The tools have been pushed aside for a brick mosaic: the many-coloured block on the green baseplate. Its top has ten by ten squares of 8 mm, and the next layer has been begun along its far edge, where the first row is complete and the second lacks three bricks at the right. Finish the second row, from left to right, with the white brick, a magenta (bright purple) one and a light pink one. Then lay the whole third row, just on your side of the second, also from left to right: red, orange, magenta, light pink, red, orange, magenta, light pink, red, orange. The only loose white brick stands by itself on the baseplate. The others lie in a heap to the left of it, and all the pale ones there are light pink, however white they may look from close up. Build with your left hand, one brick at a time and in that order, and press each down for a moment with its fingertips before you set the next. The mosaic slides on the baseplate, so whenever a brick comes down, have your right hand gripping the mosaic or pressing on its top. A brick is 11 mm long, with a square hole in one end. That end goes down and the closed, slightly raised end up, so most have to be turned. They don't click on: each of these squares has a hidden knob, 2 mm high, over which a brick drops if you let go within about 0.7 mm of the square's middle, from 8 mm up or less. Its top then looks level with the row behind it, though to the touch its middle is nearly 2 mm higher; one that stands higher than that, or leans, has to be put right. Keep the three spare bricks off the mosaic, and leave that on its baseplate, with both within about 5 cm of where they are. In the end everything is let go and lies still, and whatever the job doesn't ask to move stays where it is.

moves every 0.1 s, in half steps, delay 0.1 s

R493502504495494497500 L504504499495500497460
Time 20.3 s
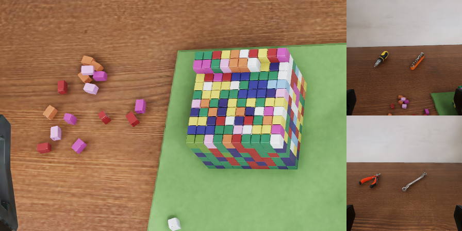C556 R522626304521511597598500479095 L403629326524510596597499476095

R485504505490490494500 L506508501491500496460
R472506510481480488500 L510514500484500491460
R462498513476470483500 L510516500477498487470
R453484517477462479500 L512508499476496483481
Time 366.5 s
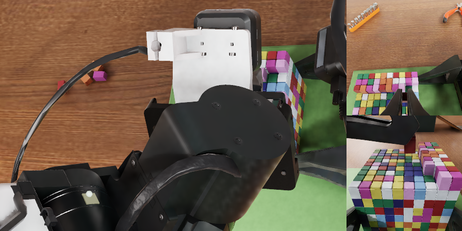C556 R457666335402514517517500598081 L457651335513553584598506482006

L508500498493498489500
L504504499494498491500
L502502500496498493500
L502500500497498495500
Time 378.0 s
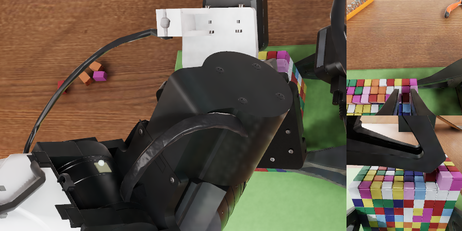C556 R457666335402514517517500598081 L458655339515558580598501482012

L500496500500500500489
L502496500
L506496499
L508496498
L509498496
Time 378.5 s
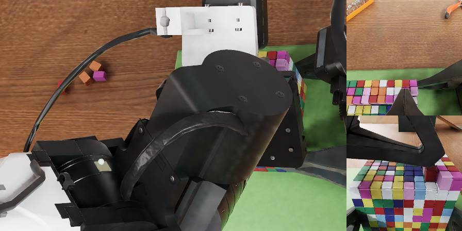C556 R457666335402514517517500598081 L458654340515558580598500482000

L507504494
L505510495
L500516492497502503500
L498520490495502505500
L500520490495502505500
L500520490495502505500
L500520490495502505500
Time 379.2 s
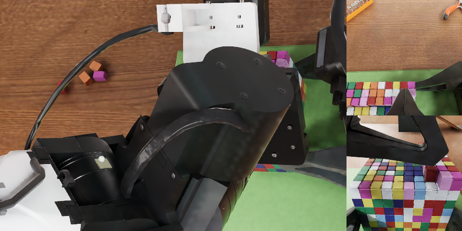C556 R457666335402514517517500598081 L458654340515558580598500482000

L500518490497502505500
L500518490
L500518490
L498518492
L497514495
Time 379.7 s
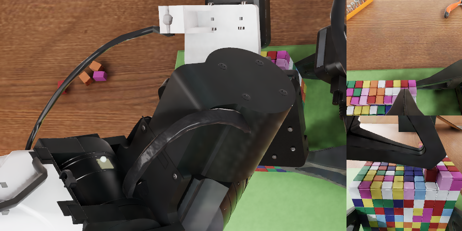C556 R457666335402514517517500598081 L458655340514558580598501482000

L497512495
L497512495
L497512495
L497510495
L497510495
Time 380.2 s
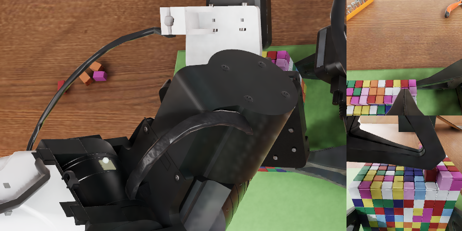C556 R457666335402514517517500598081 L458655340514558580598501482000

L497510495
L497510495
L497510495
L497510495
L497510495
L502466500503500493500
L507420503509500484500
L504406501507500484500
L505394505508498482500
L497412515502492483500
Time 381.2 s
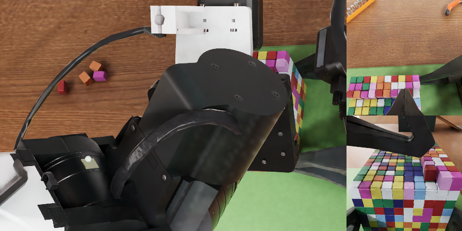C556 R457666335402514517517500598081 L456652337513561578598504481000

L492426526497486484500
L477442536485478487500
L463446545479472486500
L460448552476468483500
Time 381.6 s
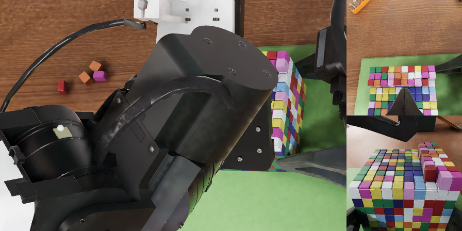C556 R457666335402514517517500598081 L451652337505570571598509485000

L462458551476468483500
L462462550473468481500
L459464548473468481500
L461460548474468477500
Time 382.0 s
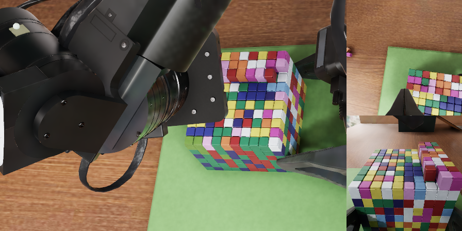C556 R457666335402514517517500598081 L439652341491585551600510501000

L462458550476468477500
L462464550476470477500
L462468550477470479500
L461474548479470478500
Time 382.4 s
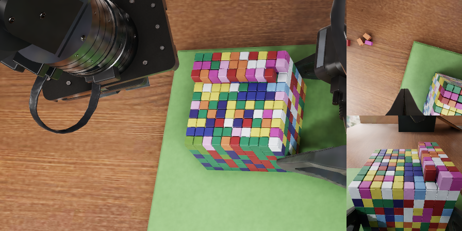C556 R457666335402514517517500598081 L429651345487595530598508516000

L461476548478470476500
L461480548478470476500
L462484550478470476500
L463492547480472476500
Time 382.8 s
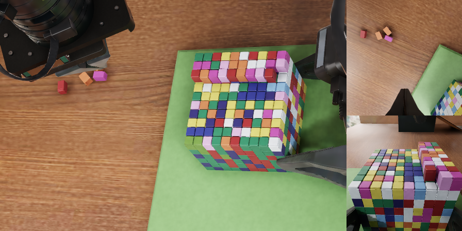C556 R457666335402514517517500598081 L421653348490599511595507529000

L465496547480472476500
L465504545480472476500
L467510546480472474500
L469512544482474475500
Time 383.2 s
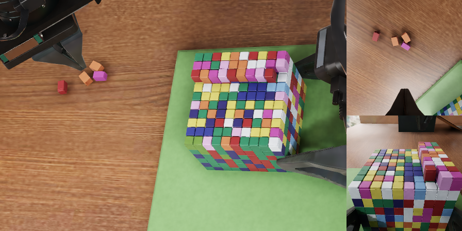C556 R457666335402514517517500598081 L413659352499599487589506545000

L473510543488478476500
L481502541493482479500
L484496538498486482500
L486494538503490485500
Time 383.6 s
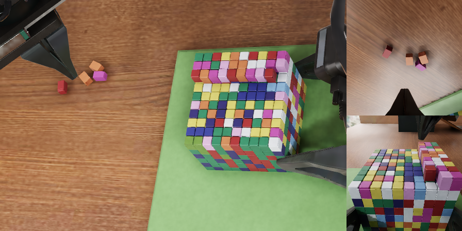C556 R457666335402514517517500598081 L409665354510596475584506554000

L487492534503492487500
L487490534506494488500
L489486533508494492500
L491486533511496493500
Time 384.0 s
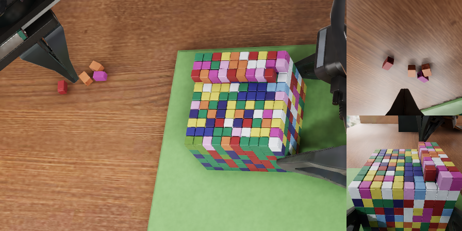C556 R457666335402514517517500598081 L408667354515595471582505557000

L491488533511498495500
L491492533512498497500
L489490533512498497500
L489484533514498497500
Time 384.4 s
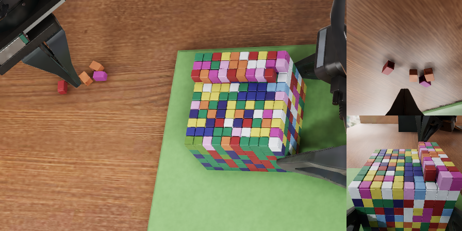C556 R457666335402514517517500598081 L408669354516594469582505557000

L489482535514498499500
L491480535514498499500
L491480533514498499500
L491480533514498499500
L492482528512498499500
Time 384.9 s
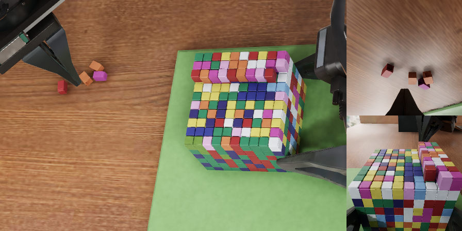C556 R457666335402514517517500598081 L407669356517594471581503558000

L494484520508500500500
L496488511506500499500
L497490507
L498492502
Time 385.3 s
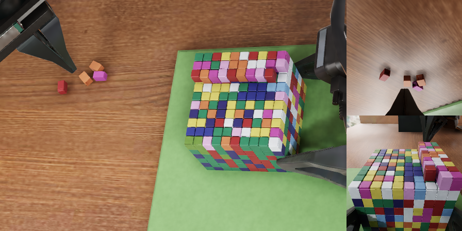C556 R457666335402514517517500598081 L407668358517595474581501559000

L500492502
L500492502
L500494502
L500494502
L500494502
L500494502
L500494502
L500494502
hold
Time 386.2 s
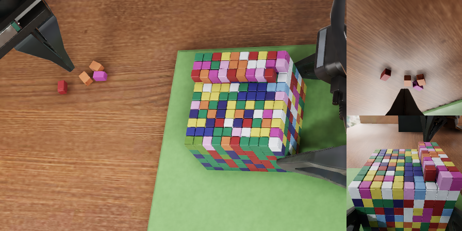C556 R457666335402514517517500598081 L406667358518595474581501559000

hold
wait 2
L504506499500500500514
L506512501500502500511
L506514501500502500507
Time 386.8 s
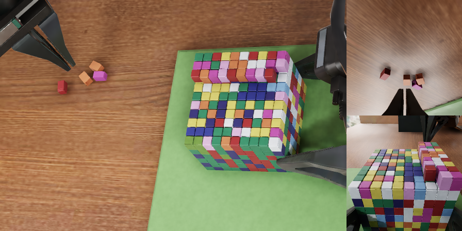C556 R457666335402514517517500598081 L407667359518595475581500559012

L505516497
L505520495
L504520491
L506520488
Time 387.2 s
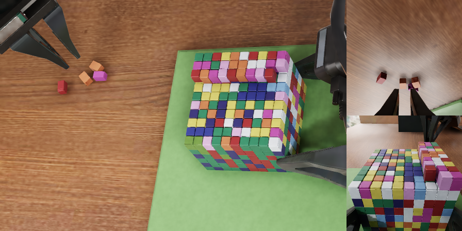C556 R457666335402514517517500598081 L407667360518596477581499558012

L505520487494502501500
L505520485494502501500
L505518485492502502500
L504518483492502502500
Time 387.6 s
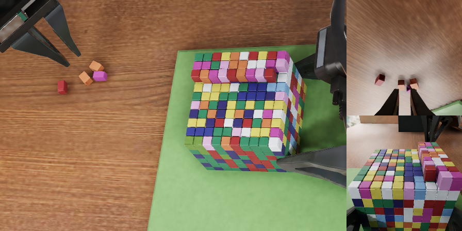C556 R457666335402514517517500598081 L407667360518596478581498558012

L502518483492500502500
L501518485492500502500
L499516488494500501500
L500512492
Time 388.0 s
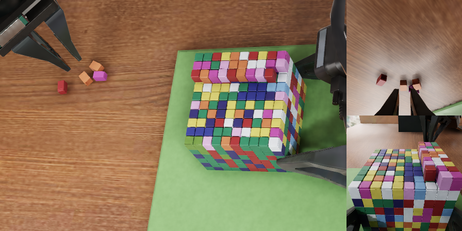C556 R457666335402514517517500598081 L407668359518596477581499558012

L501512494
L502510498
L502508498
L502504500
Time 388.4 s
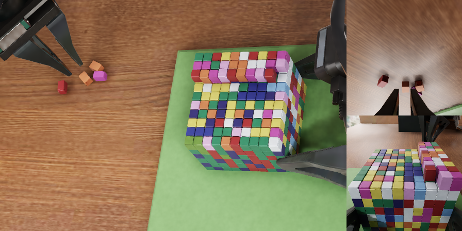C556 R457666335402514517517500598081 L407669358518595475581500558012

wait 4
L496504501
L494506501
L494508501
L496510499
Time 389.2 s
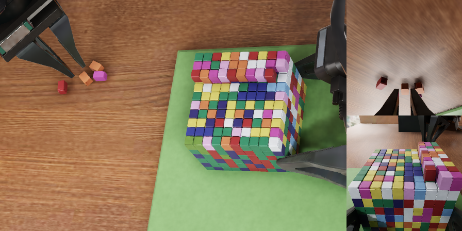C556 R457666335402514517517500598081 L407670359518595475581500558012

L496510499
L496510499
L496510499
L496508499
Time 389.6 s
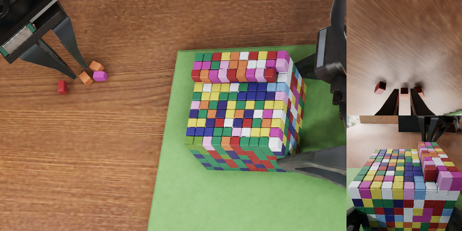C556 R457666335402514517517500598081 L407671359518595475581500558012

L495508497
L495506497
L495506497
L495506497
L495506497
L495506497
L497506497
L497506497
L497506497
L499506496
L499470504506498499500
L497436513514498497500
L496428511514498497500
L497422513516498498500
L498442511510500500500
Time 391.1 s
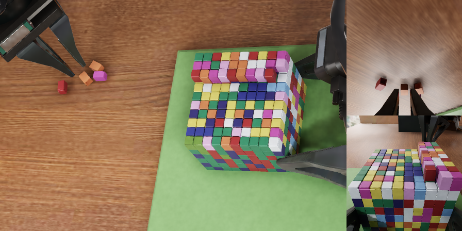C556 R457666335402514517517500598081 L407669359518596477581499558012

L500464508506500499500
L500478508
L500484510504500499500
L501488506502500500500
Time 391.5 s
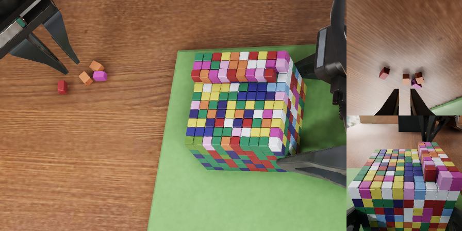C556 R457666335402514517517500598081 L407667358518596476581499558012

L501494506500500500500
L501500504
L501500504498500500500
L499494504
L499492506
L500488508
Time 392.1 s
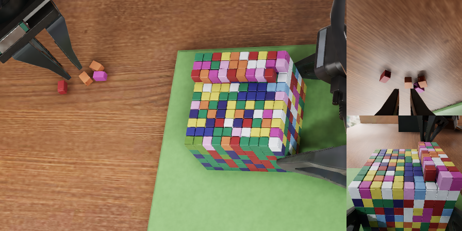C556 R457666335402514517517500598081 L407669357518595474581501558012

L500486510
L500486510
L501488512
L500492510
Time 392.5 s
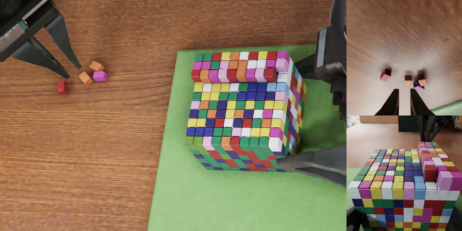C556 R457666335402514517517500598081 L407668358517595474581501558012

L499494504
L500496502
hold
hold
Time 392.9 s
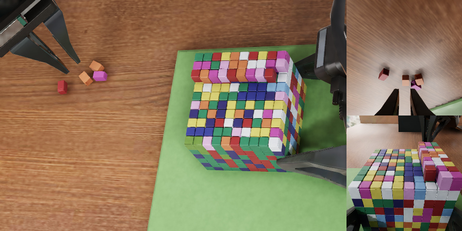C556 R457666335402514517517500598081 L407667358518595475581500558012

L498504502
L498510502
L500512502
L500514500
L500516498
L500516498
L501516496
L501516494
L499514494
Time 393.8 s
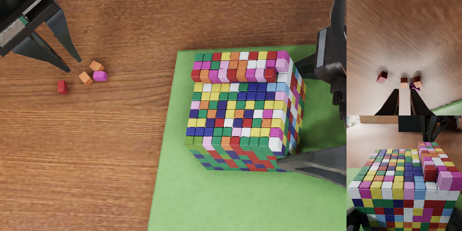C556 R457666335402514517517500598081 L407668359518595476581500558012

L498514492
L498514492
L500512492
L500510490
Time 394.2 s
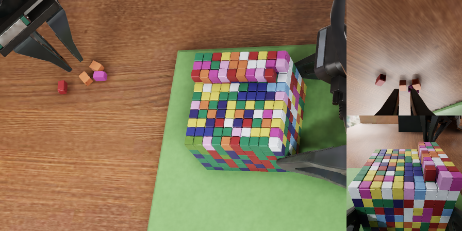C556 R457666335402514517517500598081 L407669359518595476581500558012

L498508492
L499504496
hold
hold
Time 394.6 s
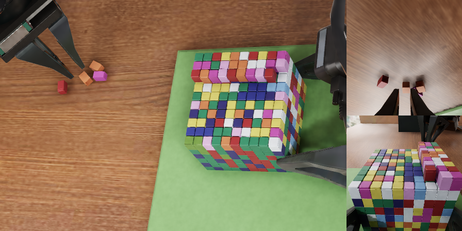C556 R457666335402514517517500598081 L407670358518595475581500558012

hold
L500502500
L500506502
L498508502
L494510501
L496508501
L498508500
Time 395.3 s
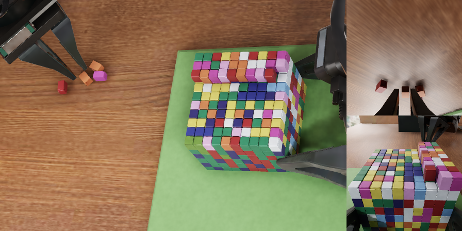C556 R457666335402514517517500598081 L407671358518595475581500558012

L498506500
L498506498
L498504498
L498504500
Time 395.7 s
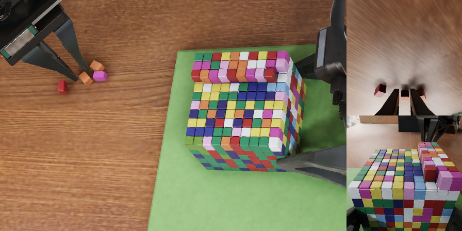C556 R457666335402514517517500598081 L407672358518595475581500558012

hold
hold
hold
hold
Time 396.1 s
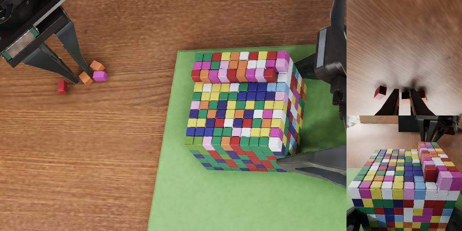C556 R457666335402514517517500598081 L407673358518595474581501558012

hold
L498500500500500500494
L500500500500500500494
hold
hold
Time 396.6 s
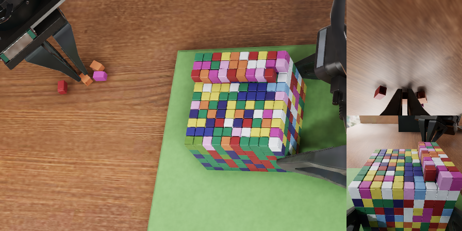C556 R457666335402514517517500598081 L407673358518595474581501558006

hold
L500500500500500500506
L502460508508500500508
L501422514518500498500
L507406513520502500500
L510394510523504501500
L520410500527510510500
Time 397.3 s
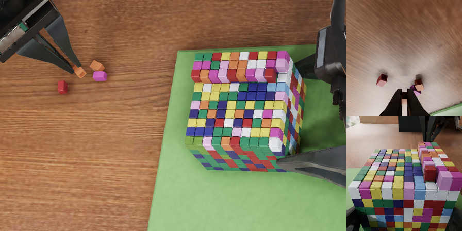C556 R457666335402514517517500598081 L407665359518596479581498558006

L528430490533516517500
L536444478534520523500
L534450476535520527500
L526454478535518527500
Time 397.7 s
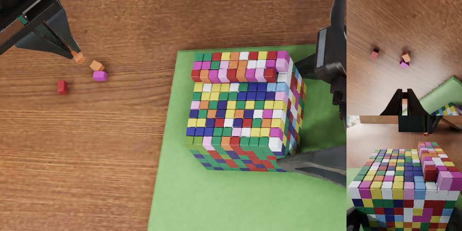C556 R457666335402514517517500598081 L413659356508599492588496547006

L522458479537516527500
L522454481541516526500
L525448482544516523500
L527446484548516522500
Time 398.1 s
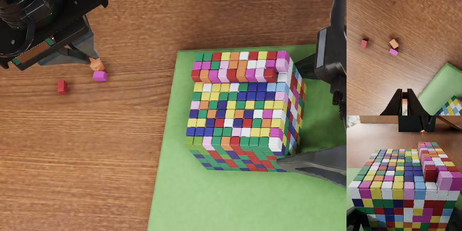C556 R457666335402514517517500598081 L418657352499600507593499537006

L529448483548516520500
L528454479547514518500
L528460479549514516500
L528462479549514516500
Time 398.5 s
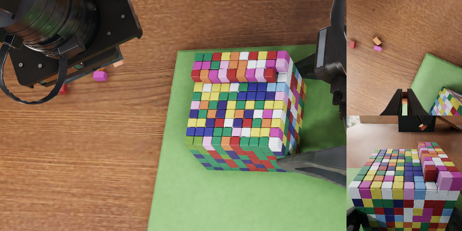C556 R457666335402514517517500598081 L426653349494595531597498524006

L530462479550514513500
L530464479550514513500
L530466477550514511500
L530468479551514509500
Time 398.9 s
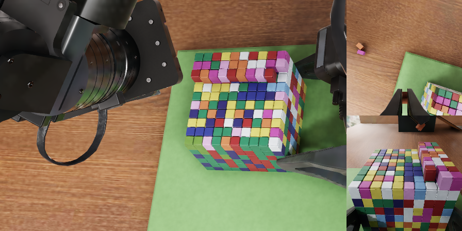C556 R457666335402514517517500598081 L434651345495584554599498512006

L530470477551514509500
L529472475549514509500
L531472475549514509500
L532472477551516507500
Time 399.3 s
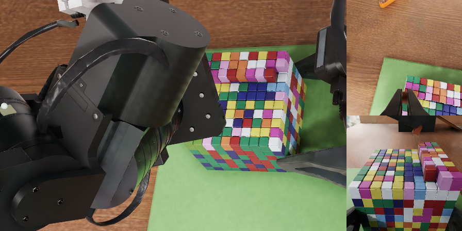C556 R457666335402514517517500598081 L444651340504565576600496499006

L534472476551516507500
L531482475547514510500
L529492475542512513500
L514504479531508518500
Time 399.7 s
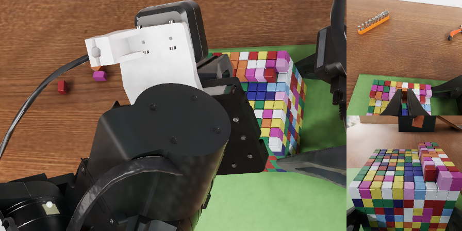C556 R457666335402514517517500598081 L452647337515544588599491488006

L509506484520504518500
L510504492515502513500
L515502493512502510500
L513502493510502508500
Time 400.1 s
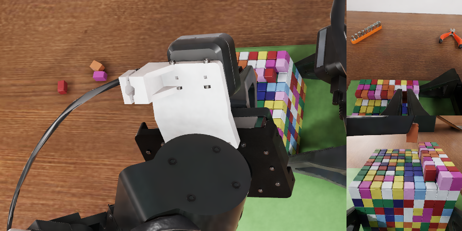C556 R457666335402514517517500598081 L456649335517535592598496483006

L510500492510502506500
L511500493507500505500
L511502495505500505500
L514502497
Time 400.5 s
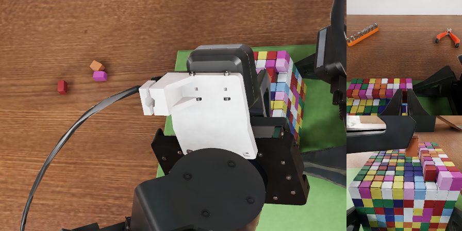C556 R457666335402514517517500598081 L458651335518532593598499482006

L514494499
L512486499
L513480501505498497500
L513478501505498495500
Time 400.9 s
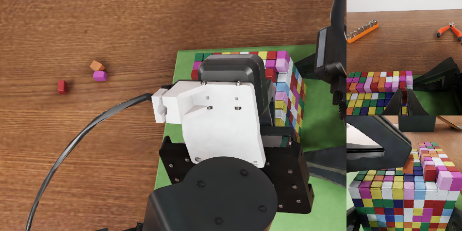C556 R457666335402514517517500598081 L458654334517533593598501481006

L515478501505498495500
L515478501505500495500
L511480502
L504488501
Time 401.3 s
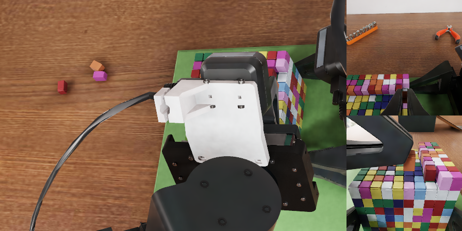C556 R457666335402514517517500598081 L459652334517532593598501482006

L504490501
L504490501
L502492500
L502494500
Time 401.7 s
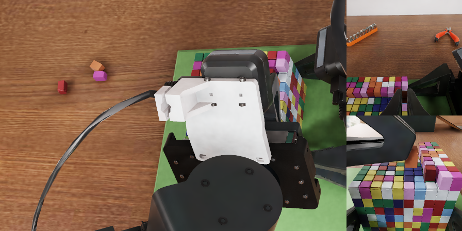C556 R457666335402514517517500598081 L460652334517531593598500482006

L500496500
L500496500
L500496500
hold
hold
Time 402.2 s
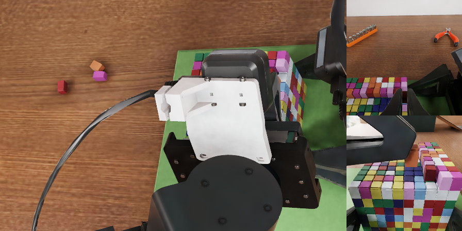C556 R457666335402514517517500598081 L460651334517531594598500482006

hold
hold
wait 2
L498506502
L497510507498498500500
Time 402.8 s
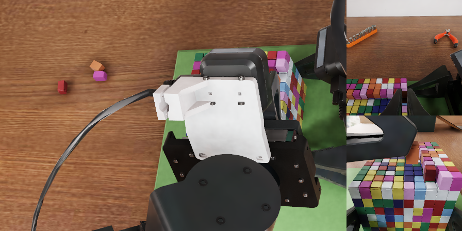C556 R457666335402514517517500598081 L460651334518530594598500482006

L497514507
L498520509
L500522510
L500526510
